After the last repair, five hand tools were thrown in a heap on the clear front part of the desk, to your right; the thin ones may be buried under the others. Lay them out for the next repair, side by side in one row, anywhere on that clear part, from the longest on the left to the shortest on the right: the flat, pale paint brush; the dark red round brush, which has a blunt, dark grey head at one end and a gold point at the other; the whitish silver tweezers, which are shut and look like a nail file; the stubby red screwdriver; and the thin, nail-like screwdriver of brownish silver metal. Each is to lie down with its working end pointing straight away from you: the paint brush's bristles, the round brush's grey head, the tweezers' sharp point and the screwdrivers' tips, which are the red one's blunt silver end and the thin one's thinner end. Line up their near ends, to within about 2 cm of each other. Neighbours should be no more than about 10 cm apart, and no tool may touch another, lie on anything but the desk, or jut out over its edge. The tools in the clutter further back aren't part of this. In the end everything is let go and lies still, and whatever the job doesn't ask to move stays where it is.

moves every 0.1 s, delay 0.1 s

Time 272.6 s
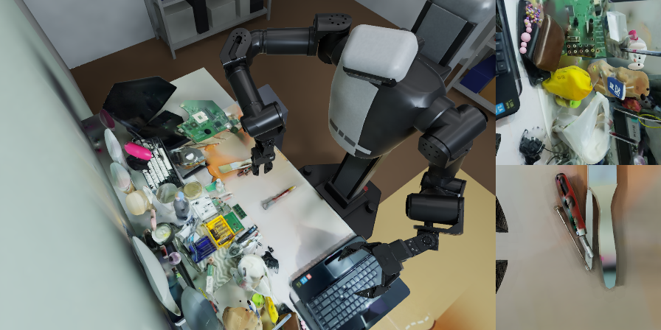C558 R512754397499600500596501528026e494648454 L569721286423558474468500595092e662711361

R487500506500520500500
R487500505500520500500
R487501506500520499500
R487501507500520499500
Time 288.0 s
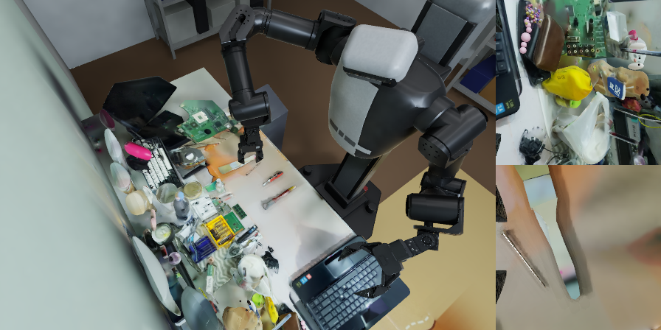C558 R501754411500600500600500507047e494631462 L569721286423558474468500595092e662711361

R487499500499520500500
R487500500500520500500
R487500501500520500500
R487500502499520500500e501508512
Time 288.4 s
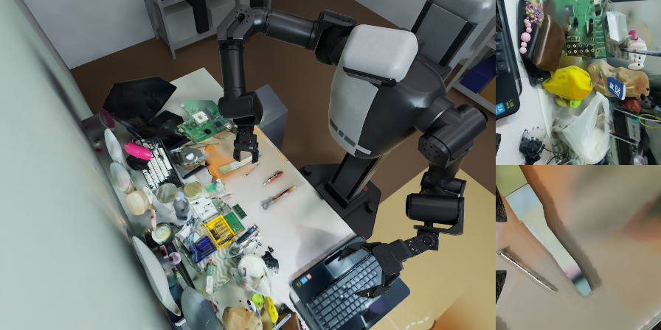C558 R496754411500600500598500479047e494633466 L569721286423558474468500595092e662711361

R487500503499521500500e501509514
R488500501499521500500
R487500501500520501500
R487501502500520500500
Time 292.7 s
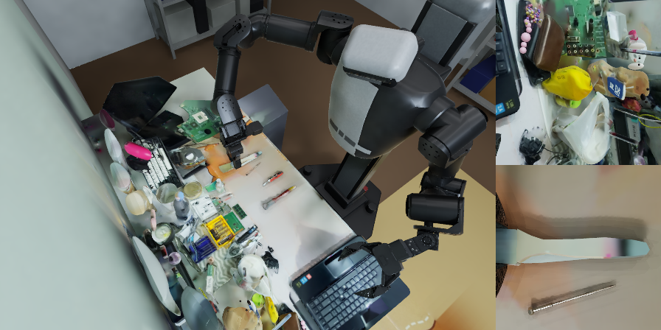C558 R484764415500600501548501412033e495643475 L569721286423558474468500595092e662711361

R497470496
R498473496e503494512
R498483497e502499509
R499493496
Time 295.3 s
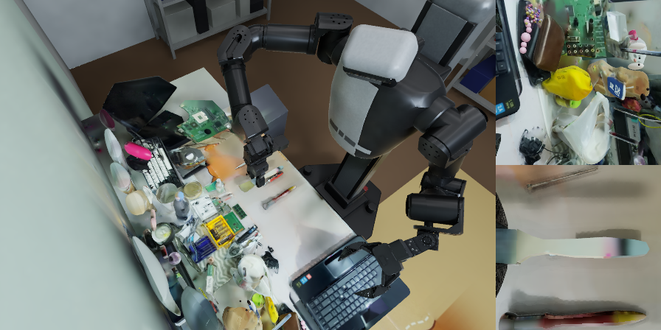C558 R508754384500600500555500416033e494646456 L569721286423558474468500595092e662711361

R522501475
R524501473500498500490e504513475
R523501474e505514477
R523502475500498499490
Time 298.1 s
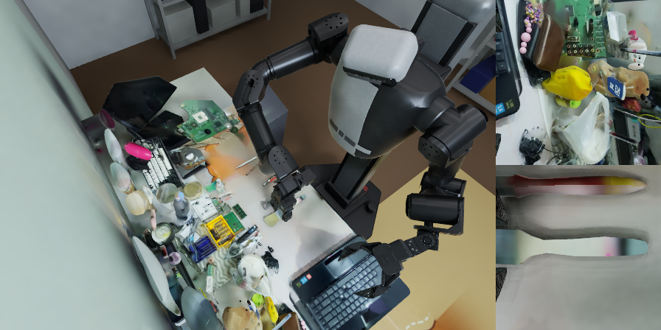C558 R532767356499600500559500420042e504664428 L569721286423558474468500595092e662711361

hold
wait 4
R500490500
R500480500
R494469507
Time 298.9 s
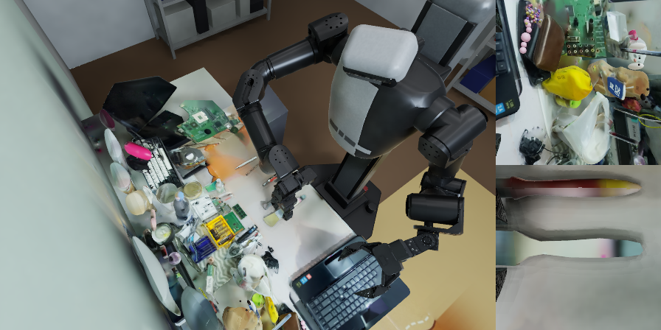C558 R532764357500600500560501420042e502662430 L569721286423558474468500595092e662711361

R489464515
R483475524500500500495
R482487528500500500495e489496535
R482495532e491500537
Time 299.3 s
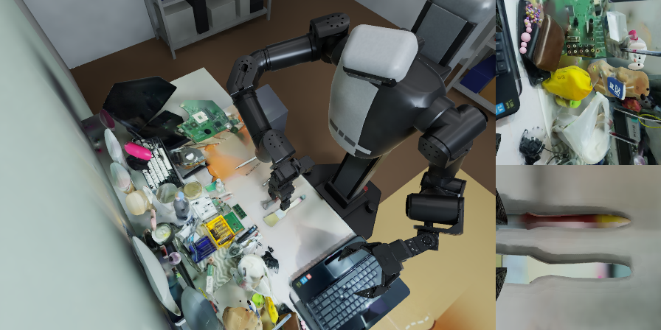C558 R528755364499600500560500420041e498658437 L569721286423558474468500595092e662711361

R485498532500501499495
R484498531
R483499532499501500500
R482499532500501501495
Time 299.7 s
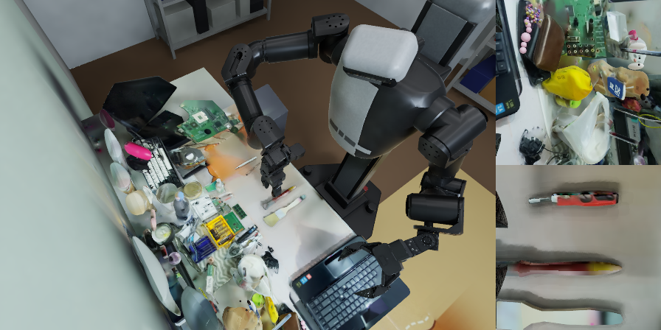C558 R520755379500600500559500419035e496657453 L569721286423558474468500595092e662711361

R482499533500501500495
R483499532
R482499533500501500495
R483499533e505499534
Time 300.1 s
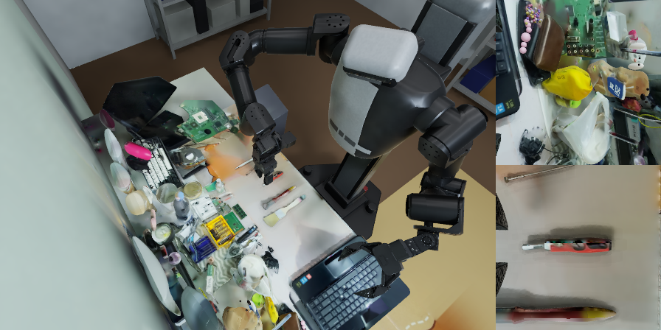C558 R514755390500600500558500419031e495654465 L569721286423558474468500595092e662711361

R482499532e506499533
R483499532
R482499531500501500500
R482499530
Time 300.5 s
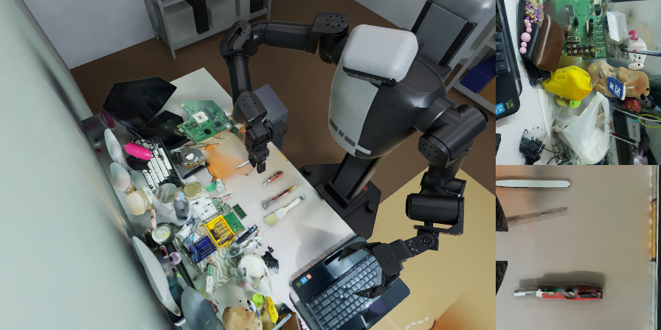C558 R508755404500600500558500418028e497653477 L569721286423558474468500595092e662711361

R489499519
R490500516500501501500
R490500516
R490501518
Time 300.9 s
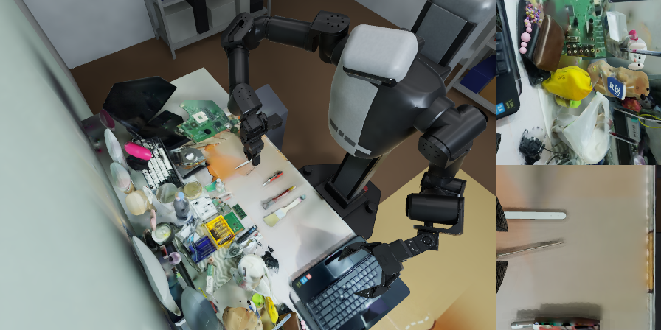C558 R503755412500600500557500418028e499651485 L569721286423558474468500595092e662711361

R491500513
R493500511
R495500507
R496502505500501500500
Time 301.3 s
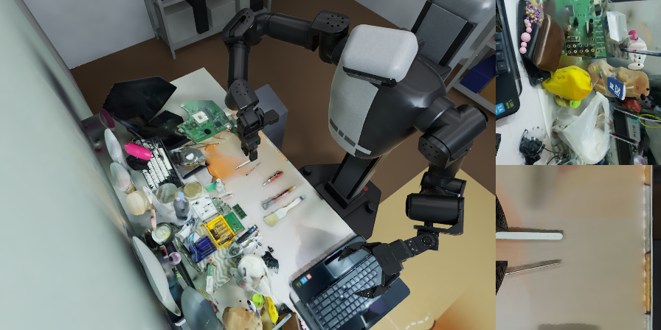C558 R500755417500600500557500418028e501650489 L569721286423558474468500595092e662711361

R496503505
R496503505
R498503505
R498503505
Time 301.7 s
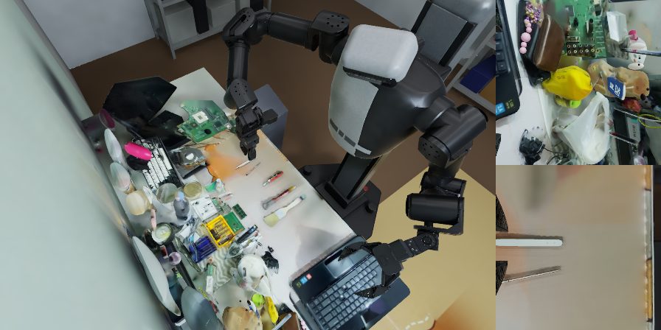C558 R499756419500600500556500417028e501650490 L569721286423558474468500595092e662711361

R498504505
R498503504
R499502503
R499501502
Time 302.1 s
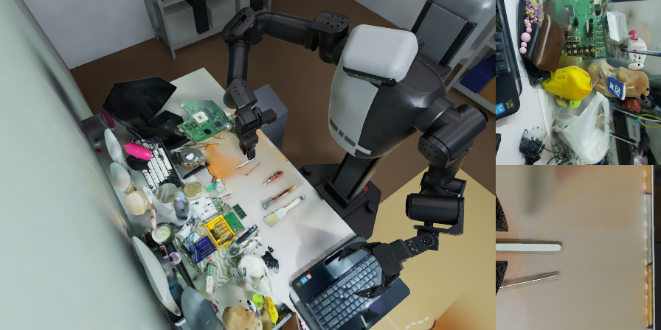C558 R498757420500600500556500417028e502650490 L569721286423558474468500595092e662711361

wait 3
R500502500
R500504499
R500505498
R500505498
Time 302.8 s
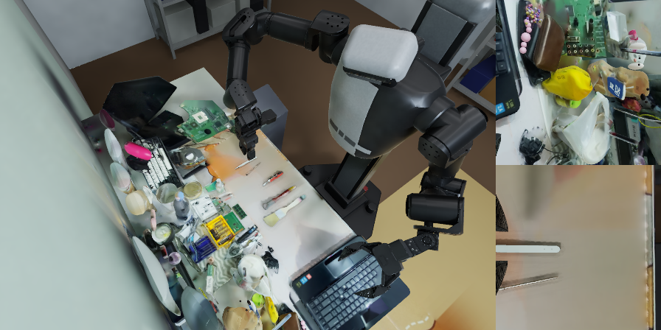C558 R498758420500600500556500417028e502651490 L569721286423558474468500595092e662711361

R500505498
R500505498
R500505499
R500506499
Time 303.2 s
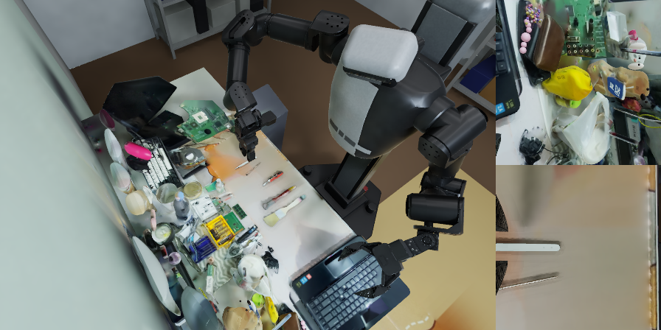C558 R498760420500600500556500417028e501651489 L569721286423558474468500595092e662711361

R500505499
R500505499
R500505500
R501506500
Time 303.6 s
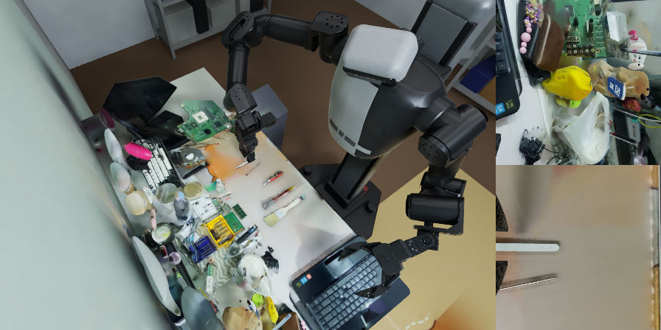C558 R498762420500600500556500417028e501652489 L569721286423558474468500595092e662711361

R500506499
R500505499
R500505499
R500505499
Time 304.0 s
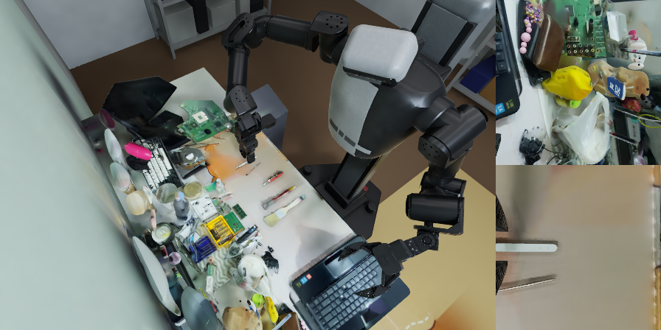C558 R498764420500600500556500417028e501653488 L569721286423558474468500595092e662711361

R500505499
R500505499
R501504499
R501503500
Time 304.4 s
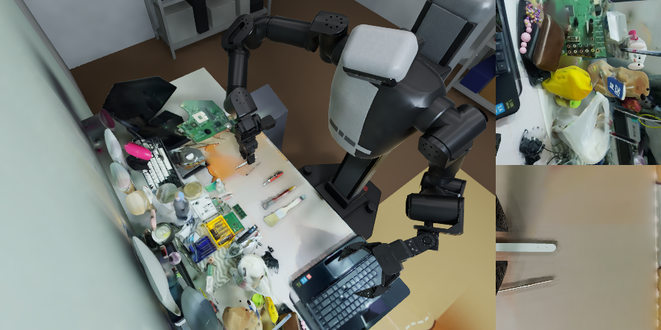C558 R498766420500600500556500417028e501654487 L569721286423558474468500595092e662711361

R500503499
R500503499
R500503499
R500503499
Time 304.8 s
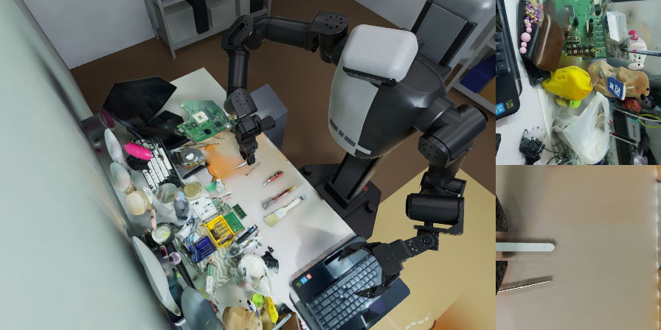C558 R498767420500600500556500417028e501654487 L569721286423558474468500595092e662711361

R500503499
R500500500
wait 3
R500500500500500500472
R500500500500500500472
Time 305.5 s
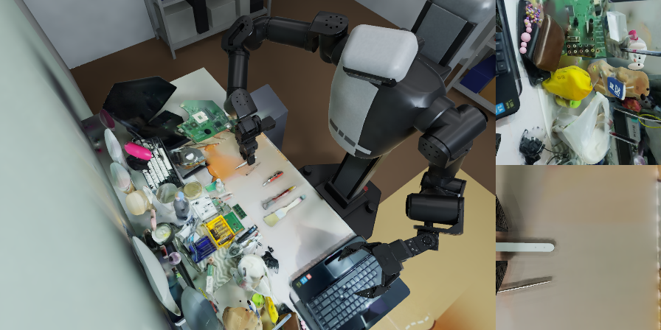C558 R498768420500600500556500417024e501654487 L569721286423558474468500595092e662711361

R501501499500500500480
R500499499500500500493
R500499499500500500493
R500499500500500500493
R500493500
R500487500
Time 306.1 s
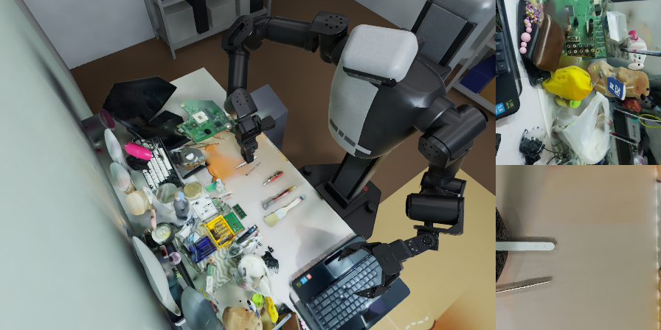C558 R498767420500600500556500417008e501654487 L569721286423558474468500595092e662711361

R499477498
R498471497
R497471496
R497474497
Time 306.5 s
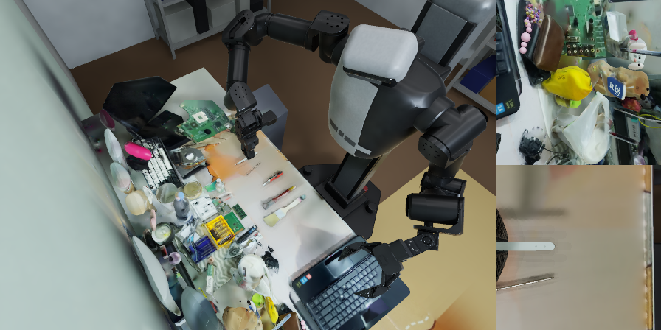C558 R499759421500600501556500417008e501651490 L569721286423558474468500595092e662711361

R498484497
R498493497
R499498498
R498498499
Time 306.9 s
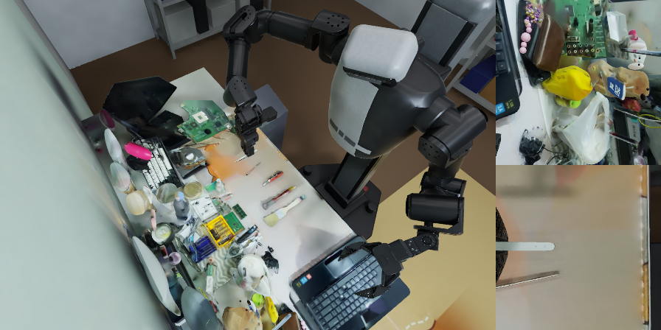C558 R499754420500600500556500417008e502649491 L569721286423558474468500595092e662711361

R498498499
R499499499
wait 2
R508500492
R516500485500499499493
R527500479
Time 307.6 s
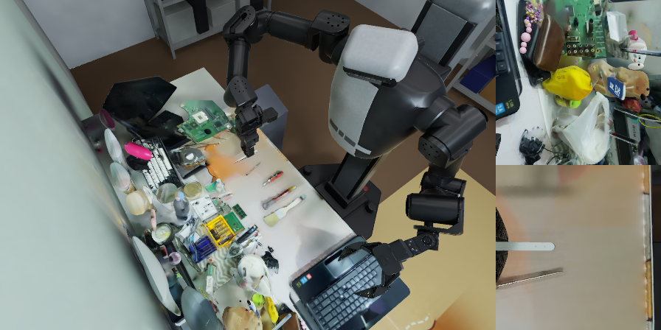C558 R500754418499600500556500417008e501650490 L569721286423558474468500595092e662711361

R529500477
R528501480500498500493
R527501480
R529501478500498499493
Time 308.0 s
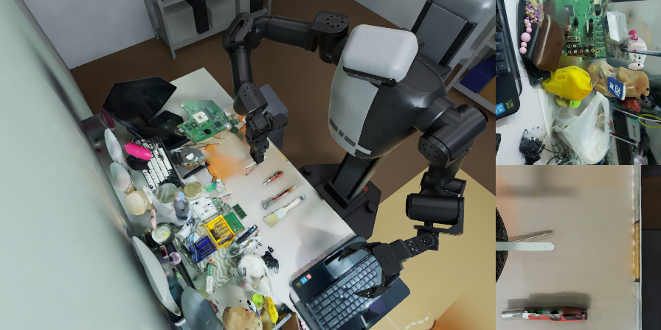C558 R510754409499600500557501418008e499653483 L569721286423558474468500595092e662711361

R530500478
R529501478500498499493e498517480
R530501477e499519478
R531501477499498499493
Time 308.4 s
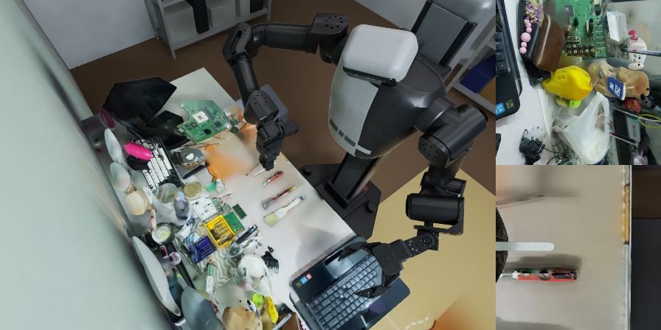C558 R520754401500600500558501418008e498656476 L569721286423558474468500595092e662711361

R530505478
R528509479
R526510482
R516508490
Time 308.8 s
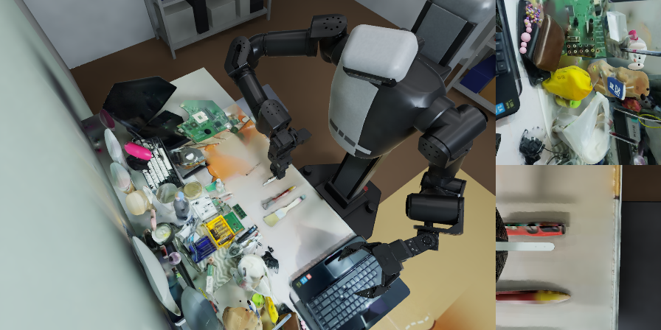C558 R530755392500600499559499419008e497662467 L569721286423558474468500595092e662711361

R508512496
R503516499
R504517500
R504514501
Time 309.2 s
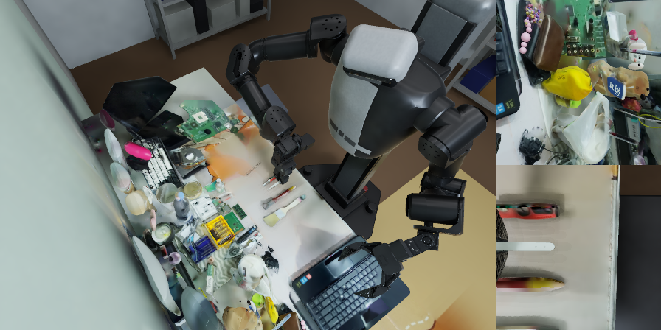C558 R533761390500600499559499419008e498666462 L569721286423558474468500595092e662711361

R503512501
R503509501
R502507500
R502506500
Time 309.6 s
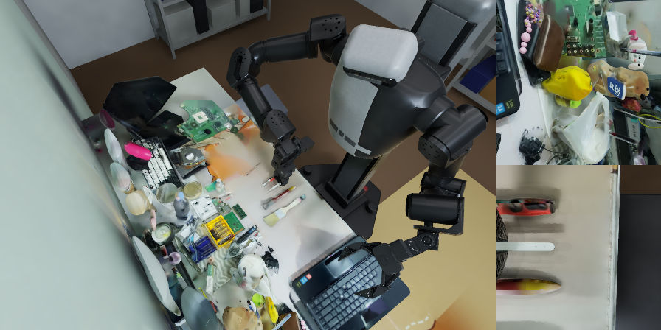C558 R534764390500600500559500419008e499667462 L569721286423558474468500595092e662711361

R502507501e503507500
R502507501e503508500
R502507501
R501504500
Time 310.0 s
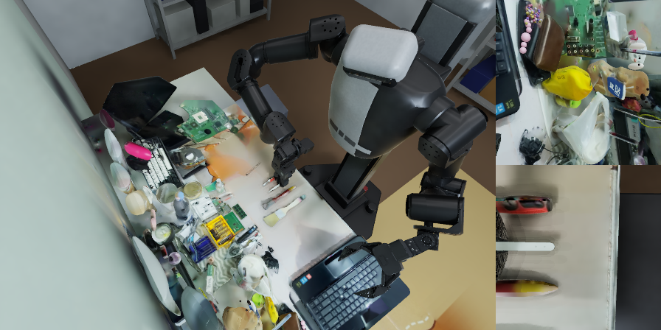C558 R533766390500600500559500419008e499669462 L569721286423558474468500595092e662711361

R502502500500499500514
R502501500500499500510
R502501500500499500508
R502501500
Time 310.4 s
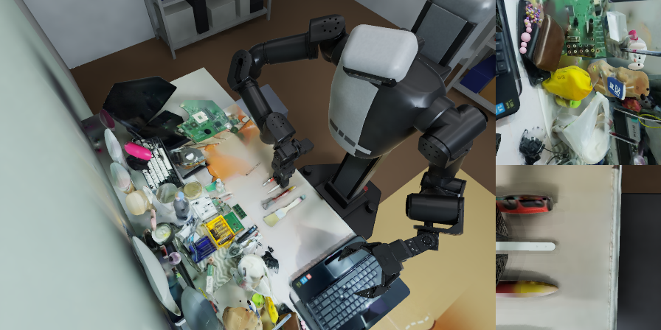C558 R534766390500600500559500420016e499669462 L569721286423558474468500595092e662711361

R502501500
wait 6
R500491500
R500481500
R491470503
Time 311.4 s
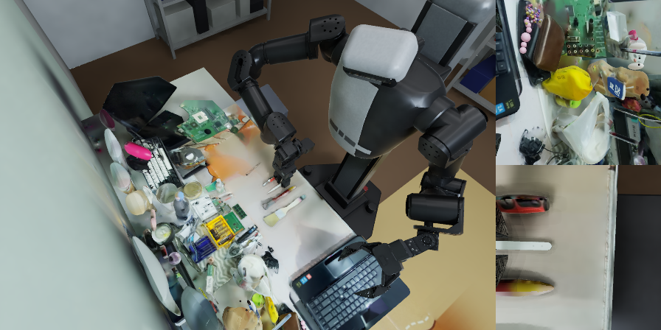C558 R535764390500600500560500420016e499668463 L569721286423558474468500595092e662711361

R482466507499499500500
R472476512499497501500
R467488515499496501500
R468494516500497501500
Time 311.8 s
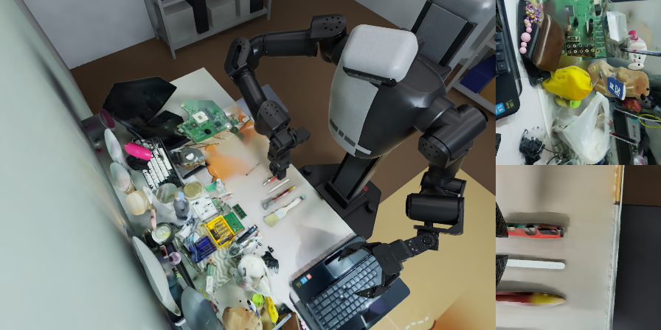C558 R528755394501600500563499423016e498662468 L569721286423558474468500595092e662711361

R467496517500498501500
R467498518500497500500e503493519
R467500518500497501500e503495517
R480499508
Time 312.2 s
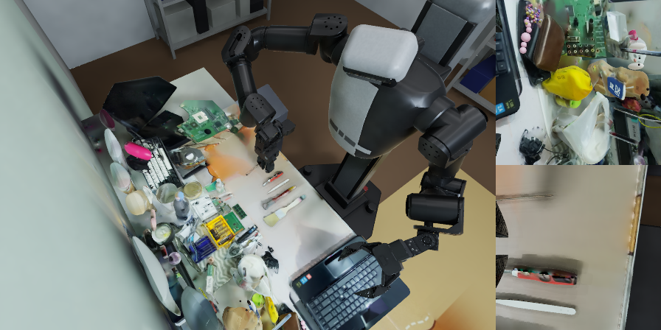C558 R514754402500600500568500427016e498658476 L569721286423558474468500595092e662711361

R485500507500499500505
R484500507500497500505
R480500509
R485500507499498501500
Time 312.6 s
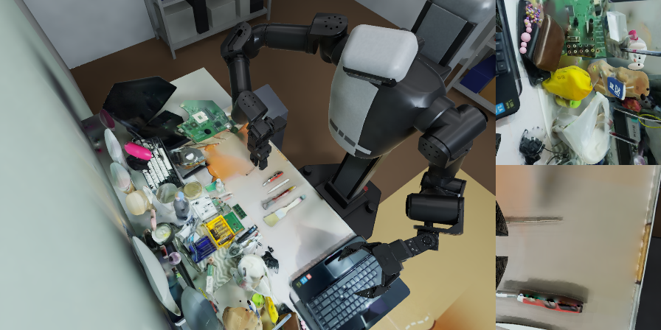C558 R510755405501600500570500429020e498656478 L569721286423558474468500595092e662711361

R488500506
R492499504
R494501502500499500500
R494502502
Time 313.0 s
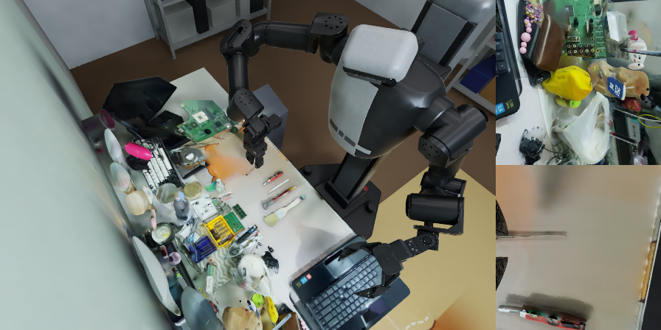C558 R506755407500600500572500430020e498655480 L569721286423558474468500595092e662711361

R494503502
R495503502500499500500
R496503502
R496503502500499500500
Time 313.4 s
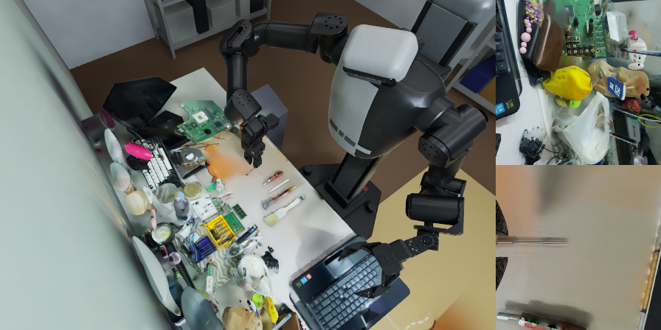C558 R504757408500600500573500432020e498655480 L569721286423558474468500595092e662711361

R497501501
hold
hold
hold
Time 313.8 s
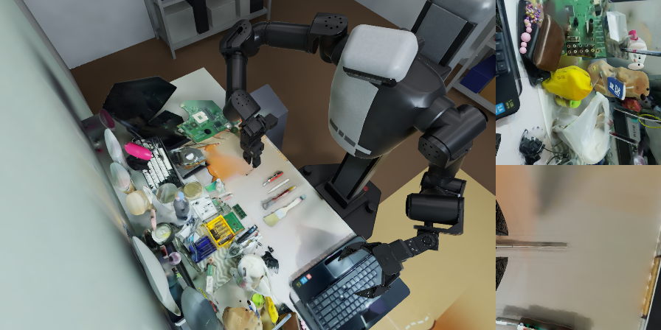C558 R503757409500600500574500432020e498655479 L569721286423558474468500595092e662711361

hold
R499502499
R500504500
R500505500
R501506500
R500506500
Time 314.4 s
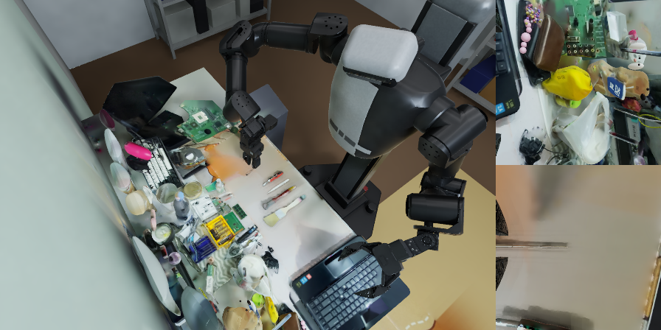C558 R503759408500600500574500432020e498656479 L569721286423558474468500595092e662711361

R501506501
R501506501
R501506500
R500506500
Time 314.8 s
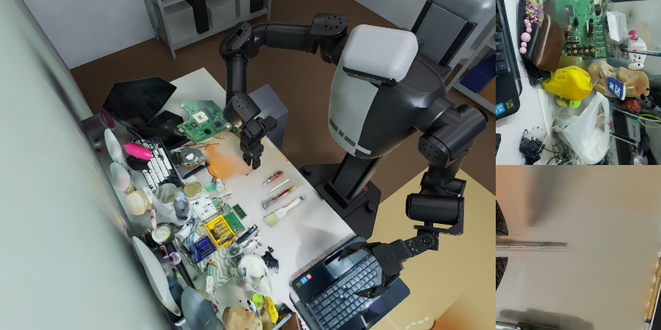C558 R503760409500600500574500432020e498657479 L569721286423558474468500595092e662711361

R500506500
R501506500
R501506500
R501506500
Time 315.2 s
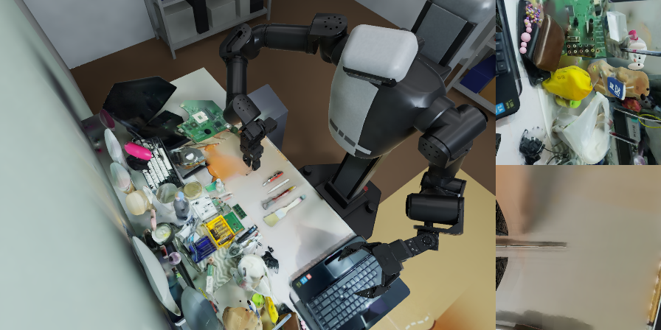C558 R503763408500600500574500432020e498658478 L569721286423558474468500595092e662711361

R500506501
R500506501
R500506500
R501506500
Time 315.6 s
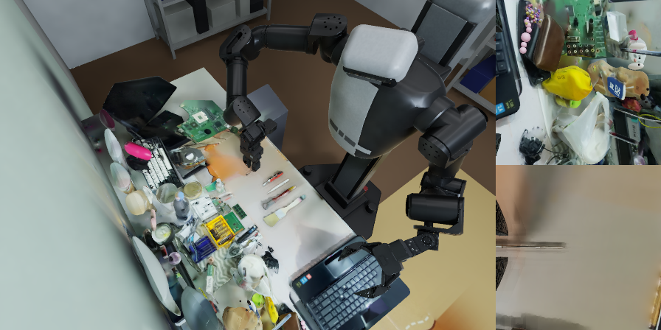C558 R503765409500600500574500432020e498658478 L569721286423558474468500595092e662711361

R501506500
R501505501
R500504500
R500503500
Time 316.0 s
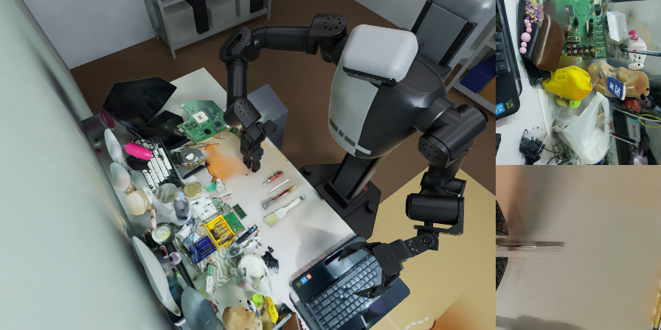C558 R503767409500600500574500432020e498659477 L569721286423558474468500595092e662711361

R500503500
R501504500
R501504500
R501503500
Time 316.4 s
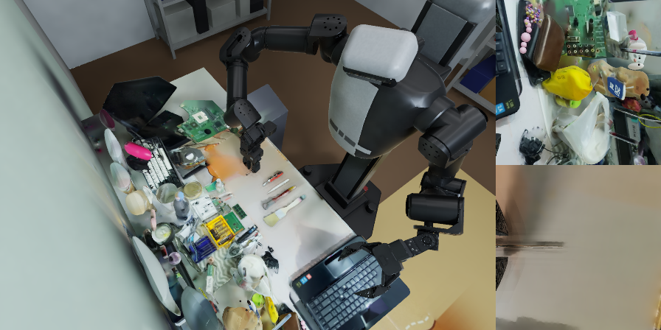C558 R503768409500600500574500432020e498659477 L569721286423558474468500595092e662711361

R500503500
R500500500
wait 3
R500500500500500500479
R500500500500500500479
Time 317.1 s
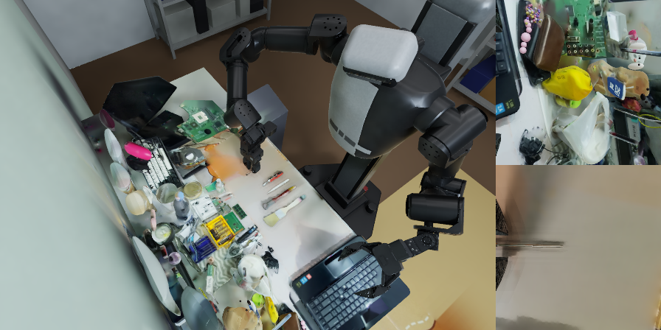C558 R503768408500600500574500432018e498660476 L569721286423558474468500595092e662711361

R500500500500500500486
R500500500500500500495
R500500500500500500495
R500500500500500500495
R500494500
R500488500
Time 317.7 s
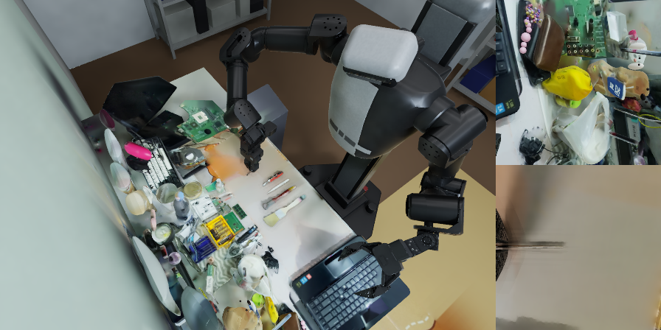C558 R503767409500600500574500432005e498659477 L569721286423558474468500595092e662711361

R499478499
R498472498
R497471498
R497474498
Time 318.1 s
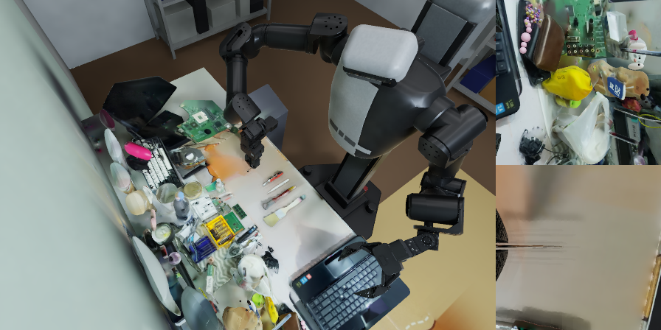C558 R504759409501600500574500432005e498656479 L569721286423558474468500595092e662711361

R497485498
R498494498
hold
hold
